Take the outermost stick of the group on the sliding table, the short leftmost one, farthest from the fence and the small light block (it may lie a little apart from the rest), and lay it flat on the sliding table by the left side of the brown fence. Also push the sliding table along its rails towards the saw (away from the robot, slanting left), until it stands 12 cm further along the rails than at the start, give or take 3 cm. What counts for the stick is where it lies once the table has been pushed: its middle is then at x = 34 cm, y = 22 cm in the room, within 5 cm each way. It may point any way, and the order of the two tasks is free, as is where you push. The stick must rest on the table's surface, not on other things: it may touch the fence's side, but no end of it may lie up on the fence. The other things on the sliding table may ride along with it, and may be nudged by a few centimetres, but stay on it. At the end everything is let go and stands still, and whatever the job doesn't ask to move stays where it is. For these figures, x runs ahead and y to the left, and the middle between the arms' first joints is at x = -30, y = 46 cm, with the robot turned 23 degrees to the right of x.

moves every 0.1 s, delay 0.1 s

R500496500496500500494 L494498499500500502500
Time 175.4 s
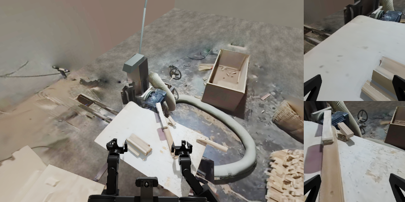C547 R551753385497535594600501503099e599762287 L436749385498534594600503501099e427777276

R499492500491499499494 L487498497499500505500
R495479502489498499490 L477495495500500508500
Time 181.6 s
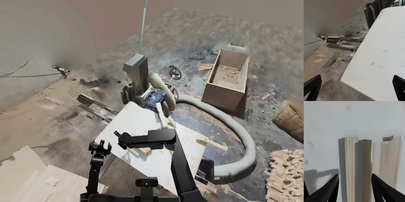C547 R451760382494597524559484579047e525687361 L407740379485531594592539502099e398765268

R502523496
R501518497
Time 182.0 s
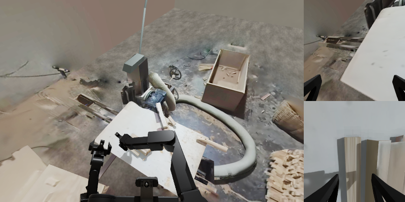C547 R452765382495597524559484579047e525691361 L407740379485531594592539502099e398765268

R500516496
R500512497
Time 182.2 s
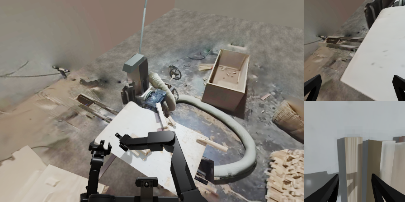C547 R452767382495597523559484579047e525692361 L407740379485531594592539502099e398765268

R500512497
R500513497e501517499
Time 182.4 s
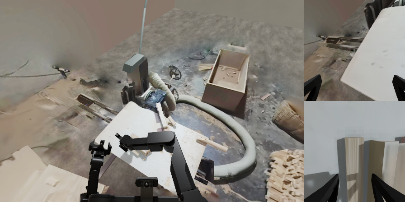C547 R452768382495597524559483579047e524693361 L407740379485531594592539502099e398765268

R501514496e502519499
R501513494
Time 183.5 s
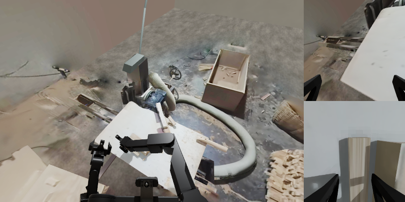C547 R451772381495597523559484579047e524697360 L407740379485531594592539502099e398765268

hold
hold
R501500499500500500463
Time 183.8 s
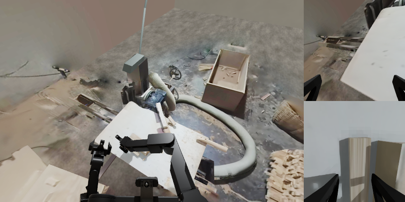C547 R451772381495597523559484579047e524697360 L407740379485531594592539502099e398765268

R501500500500500500463
R501500500500500500477
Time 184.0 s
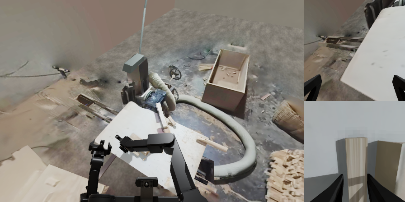C547 R451772381495597523559484579027e524697360 L407740379485531594592539502099e398765268

R500500500500500500484
R500500500500500500484
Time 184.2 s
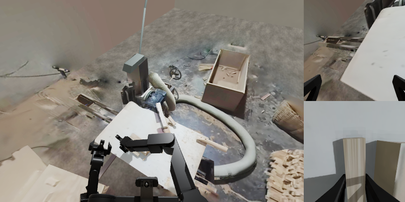C547 R452772381495597523559484579027e525697360 L407740379485531594592539502099e398765268

R500500500500500500484
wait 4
R499493499
R499486498
R499471499
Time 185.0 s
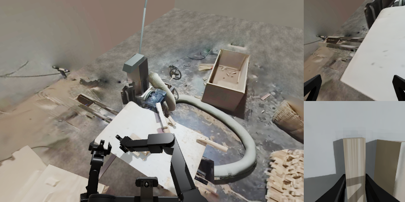C547 R452771380496597522559485579027e525697361 L407740379485531594592539502099e398765268

R500457501
R512448516502503501490
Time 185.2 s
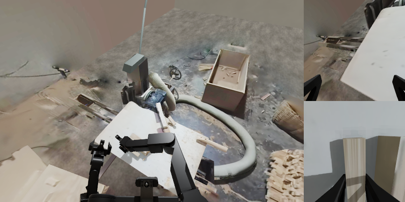C547 R452765380496598521559485579027e526693361 L407740379485531594592539502099e398765268

R523449525502507501490
R531466529502510500490
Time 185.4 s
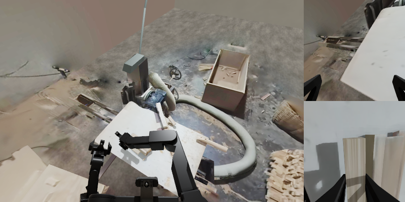C547 R456756384497598522563485576027e530688362 L407740379485531594592539502099e398765268

R529478528502510500490
R525486522501509500490
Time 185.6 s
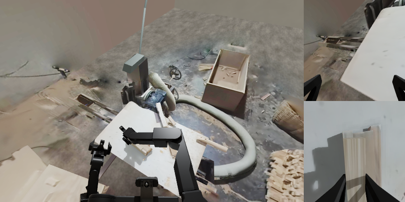C547 R463753389499597523568484571027e535685363 L407740379485531594592539502099e398765268

R515488515501506500490
R518489519501507500490e509483500
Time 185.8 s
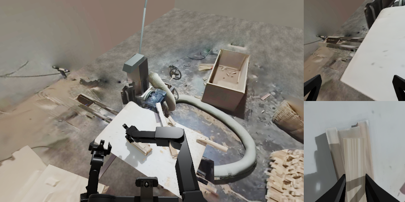C547 R467752392500597523572484568027e537684363 L407740379485531594592539502099e398765268

R522491523501509501490e510484500
R532491534503512499490
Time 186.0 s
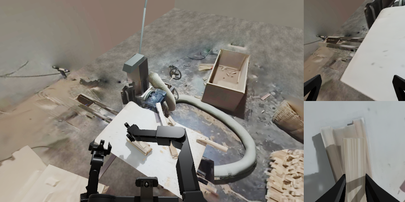C547 R468751394499598522574486566027e540683363 L407740379485531594592539502099e398765268

R527494527502510499490
R524497524502509499490
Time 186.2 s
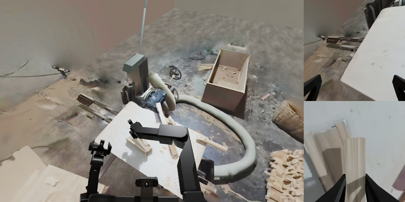C547 R475751400501597523580486559027e542682363 L407740379485531594592539502099e398765268

R523499523501509499490
R528501528501511499490
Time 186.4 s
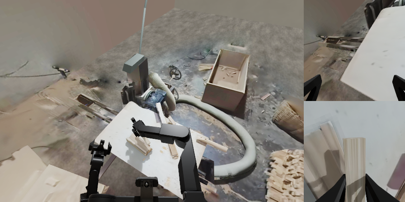C547 R478751403502597523582485556027e544682363 L407740379485531594592539502099e398765268

R525501523500509499490
R526503522500510499490
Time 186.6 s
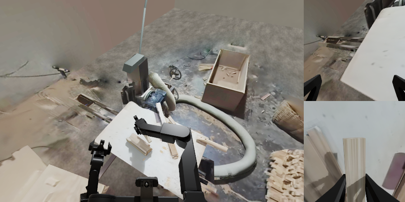C547 R483751408504597523585485550027e546682363 L407740379485531594592539502099e398765268

R525507522500510500490e503497500
R529510525500511500490e504500500
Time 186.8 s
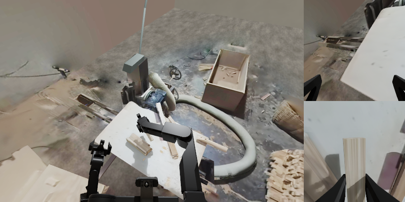C547 R486753411503597522588487545027e547682363 L407740379485531594592539502099e398765268

R527505522501509497490
R525506522501510499490
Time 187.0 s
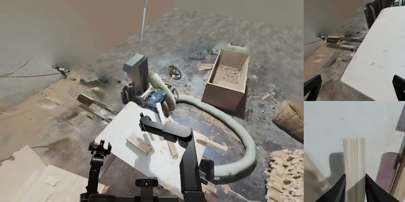C547 R492754415506597522591485539027e547682363 L407740379485531594592539502099e398765268

R524512521501510499490
R528517523500511499490
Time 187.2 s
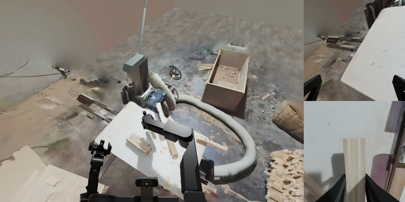C547 R495755419508597522593485534027e548684363 L407740379485531594592539502099e398765268

R522511517500508499490
R523512518500506499490
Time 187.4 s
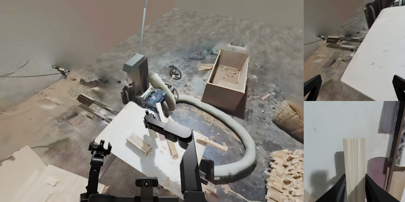C547 R499758422509597521595485529027e548685364 L407740379485531594592539502099e398765268

R521514518500504500490
R524518518500505499490
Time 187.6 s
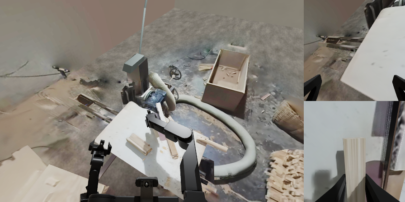C547 R502761425509597521595485528027e548687364 L407740379485531594592539502099e398765268

R521515515500505499490
R515508512501504499490
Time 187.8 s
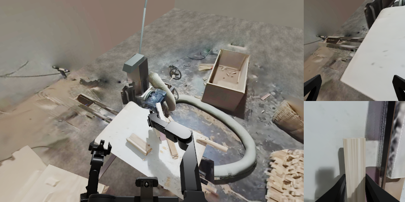C547 R506764428509597521596486526027e548689364 L407740379485531594592539502099e398765268

R510508509
R506509505
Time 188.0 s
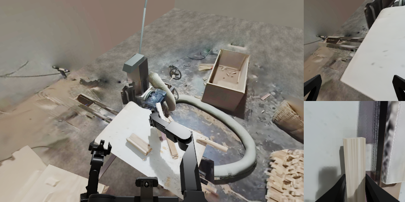C547 R508765430509597521596485524027e548691364 L407740379485531594592539502099e398765268

R506511504
R504509504
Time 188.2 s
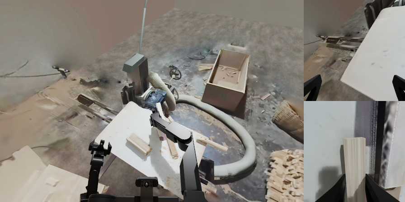C547 R509767430509597521596486524027e548692364 L407740379485531594592539502099e398765268

R505507505
R503506504
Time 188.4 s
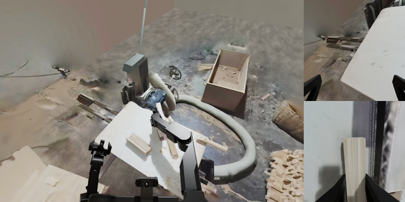C547 R510769431510597521596486523027e548693363 L407740379485531594592539502099e398765268

R501507503
R500507502
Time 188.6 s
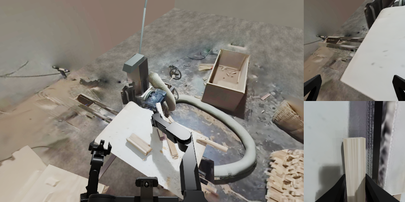C547 R511770431509597521596486523027e548694363 L407740379485531594592539502099e398765268

R498504502
R498501502
